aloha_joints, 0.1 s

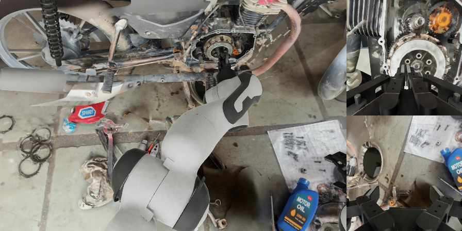R joints -7 -61 -47 -161 -17 133 -12, 291 -459 437, 55 10 -83, -75 -38 -55, 85. L joints -38 36 6 -89 126 133 -96, 766 -170 434, 100 5 -1, -1 0 -100, 1. Camera 79 53 1233, 46 -3 -89, -3 -100 2
[-0.667, 0.628, 0.097, -1.555, 2.191, 2.323, -1.672, 0.01, -0.127, -1.063, -0.812, -2.808, -0.304, 2.318, -0.213, 1.00]

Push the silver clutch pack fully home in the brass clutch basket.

[-0.659, 0.646, 0.097, -1.531, 2.212, 2.338, -1.680, 0.00, -0.127, -1.063, -0.812, -2.808, -0.304, 2.318, -0.213, 1.00]
